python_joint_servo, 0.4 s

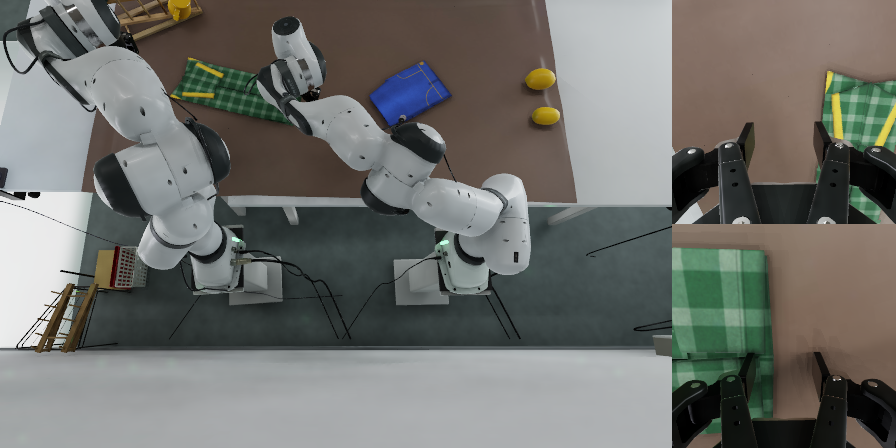R joints -94 -54 124 -80 45 109 40, 464 132 17, 0 -3 -100, -21 -98 3, 51. L joints 61 -28 -37 -129 -17 106 -42, 410 576 231, 0 0 -100, 98 -21 0, 51. Camera -237 15 1139, 25 0 -97, 1 -100 0
right.servo_j([-1.641, -0.950, 2.171, -1.395, 0.779, 1.905, 0.701])
right.gripper.move(0.051)
left.servo_j([1.068, -0.485, -0.647, -2.256, -0.296, 1.858, -0.731])
left.gripper.move(0.051)

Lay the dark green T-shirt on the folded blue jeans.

right.servo_j([-1.647, -0.938, 2.158, -1.350, 0.783, 1.878, 0.709])
left.servo_j([1.070, -0.481, -0.649, -2.253, -0.295, 1.857, -0.735])
